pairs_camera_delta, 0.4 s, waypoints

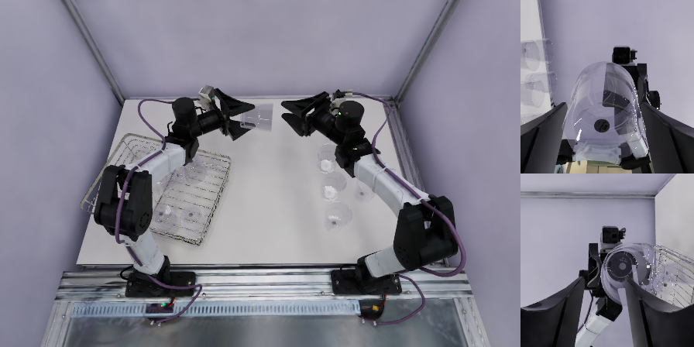R 74 -178 838, -67 -60 43, 7 53 84, 44. L -31 -168 878, 87 -41 26, 1 -52 -85, 75. Camera 960, -1 -51 -86

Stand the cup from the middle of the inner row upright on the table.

R: position x=-24 y=+13 z=-4 rotation rx=-0.5 ry=-1.7 rz=-2.8 grip=+1 | L: position x=+29 y=+17 z=-10 rotation rx=+0.0 ry=+1.9 rz=+3.3 grip=-41
